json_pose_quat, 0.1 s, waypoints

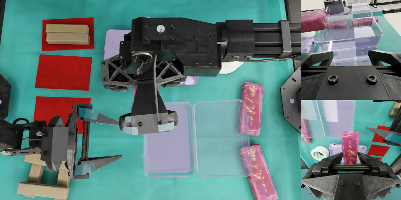R 14 8 168, 0 -2 -100, -9 100 -2, 54. L -107 69 121, 1 -95 -32, -100 3 -9, 64. Camera -134 10 680, 21 -3 -98, 0 -100 3
{"right": {"position": [0.014, 0.008, 0.168], "rotation": [0.001, 0.047, -0.999, 0.008], "gripper": 0.054}, "left": {"position": [-0.107, 0.069, 0.121], "rotation": [0.390, 0.547, -0.600, 0.434], "gripper": 0.064}}

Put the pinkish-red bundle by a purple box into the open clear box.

{"right": {"position": [-0.040, -0.017, 0.170], "rotation": [0.002, 0.068, -0.998, 0.005], "gripper": 0.040}, "left": {"position": [-0.104, 0.063, 0.113], "rotation": [0.402, 0.584, -0.575, 0.409], "gripper": 0.065}}
